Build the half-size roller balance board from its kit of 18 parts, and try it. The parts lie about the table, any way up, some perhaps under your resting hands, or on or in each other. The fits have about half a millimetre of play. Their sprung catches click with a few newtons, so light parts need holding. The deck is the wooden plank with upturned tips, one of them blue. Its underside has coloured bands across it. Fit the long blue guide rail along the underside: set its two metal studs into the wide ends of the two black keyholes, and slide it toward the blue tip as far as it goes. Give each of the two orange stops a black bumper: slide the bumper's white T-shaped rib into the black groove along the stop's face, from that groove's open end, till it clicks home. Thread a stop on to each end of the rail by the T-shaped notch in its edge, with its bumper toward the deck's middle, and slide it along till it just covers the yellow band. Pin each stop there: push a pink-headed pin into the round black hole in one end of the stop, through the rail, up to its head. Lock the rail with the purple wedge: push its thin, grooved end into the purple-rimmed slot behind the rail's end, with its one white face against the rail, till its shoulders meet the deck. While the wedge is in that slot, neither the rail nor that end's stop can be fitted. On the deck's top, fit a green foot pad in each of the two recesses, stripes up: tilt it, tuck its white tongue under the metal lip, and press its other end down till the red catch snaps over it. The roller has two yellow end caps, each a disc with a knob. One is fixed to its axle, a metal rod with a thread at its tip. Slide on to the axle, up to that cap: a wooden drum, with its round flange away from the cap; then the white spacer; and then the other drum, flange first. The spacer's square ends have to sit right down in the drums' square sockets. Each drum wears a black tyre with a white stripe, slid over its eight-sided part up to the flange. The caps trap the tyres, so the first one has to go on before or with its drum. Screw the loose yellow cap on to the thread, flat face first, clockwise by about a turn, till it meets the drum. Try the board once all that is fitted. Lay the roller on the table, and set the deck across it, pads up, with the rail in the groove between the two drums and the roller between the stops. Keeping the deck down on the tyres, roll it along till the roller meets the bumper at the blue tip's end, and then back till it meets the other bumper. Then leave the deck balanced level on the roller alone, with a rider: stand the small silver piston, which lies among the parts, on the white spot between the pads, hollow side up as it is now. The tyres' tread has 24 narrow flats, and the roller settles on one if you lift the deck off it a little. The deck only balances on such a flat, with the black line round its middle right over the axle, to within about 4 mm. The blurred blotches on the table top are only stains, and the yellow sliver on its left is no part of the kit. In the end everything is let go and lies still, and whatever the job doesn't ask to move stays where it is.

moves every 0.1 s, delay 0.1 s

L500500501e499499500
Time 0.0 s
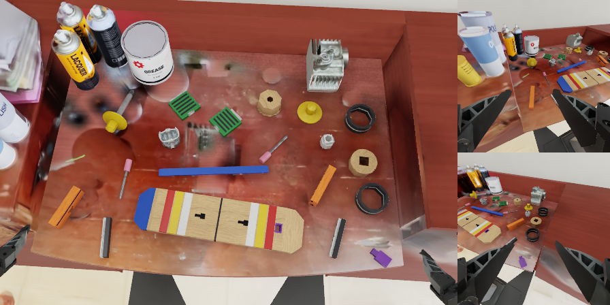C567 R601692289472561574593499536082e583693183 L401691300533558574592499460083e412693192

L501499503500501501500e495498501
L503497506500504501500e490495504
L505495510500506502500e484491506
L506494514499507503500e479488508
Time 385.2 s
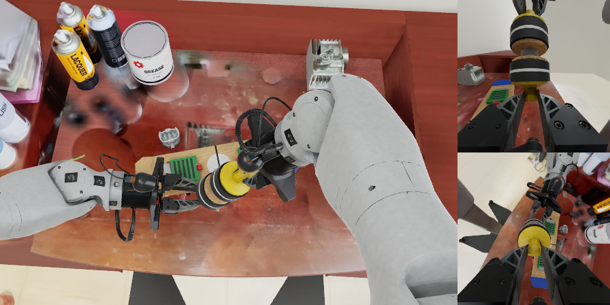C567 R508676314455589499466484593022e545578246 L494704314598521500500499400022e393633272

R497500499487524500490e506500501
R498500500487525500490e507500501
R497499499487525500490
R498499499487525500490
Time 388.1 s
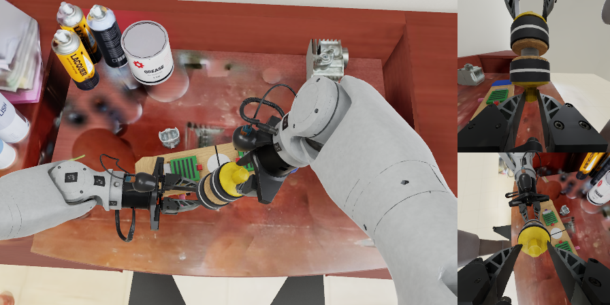C567 R507675314454589499502502600052e553578247 L494704314598521500500499400022e393633272

R500500500515470501500
R499500501516471502500
R499500501516470502500e518504505
R499500499515470501500e520504506
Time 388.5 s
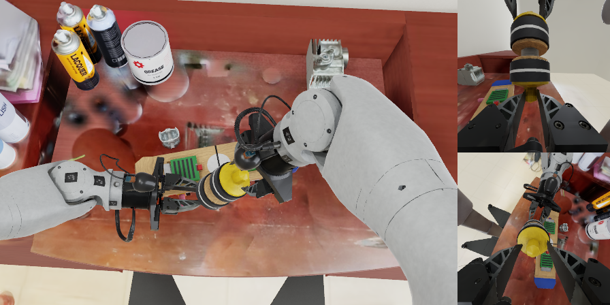C567 R507676314455589499463482591052e556579248 L494704314598521500500499400022e393633272

R497499499515470502500
R498499500515470502500
R499500501515470502500
R499500501515470502500
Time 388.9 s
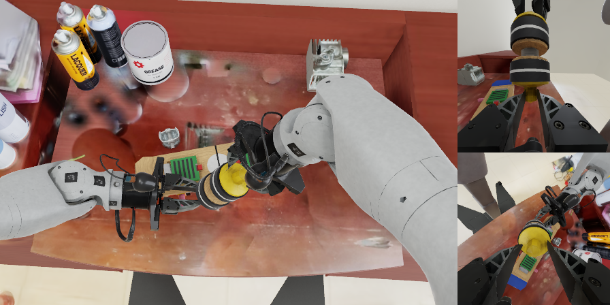C567 R507676314455589499427464558052e563580249 L494704314598521500500499400022e393633272

R499499500515470502500e536514511
R498499500515470502500e544519514
R494498500515470504500
R495498499508483503500
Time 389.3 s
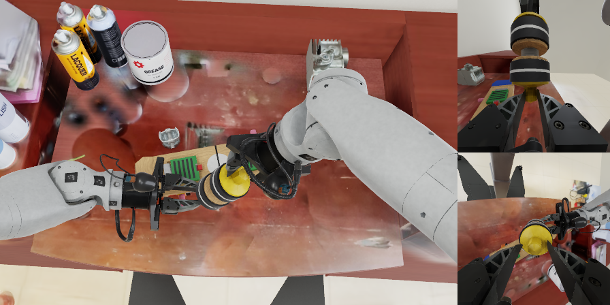C567 R508676314456590499411456510052e574585252 L494704314598521500500499400022e393633272

R497498498501497502500
R499500500
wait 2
R501500500500501503495
R501500500499501505495
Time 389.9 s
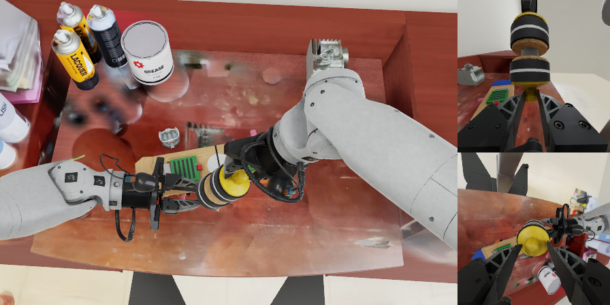C567 R507675314453588499412453500051e579588254 L494704314598521500500499400022e393633272

R502502499498502506495
R502502499498502506495
R502502499499501503495e514509502
R500501499500501501495e508506502
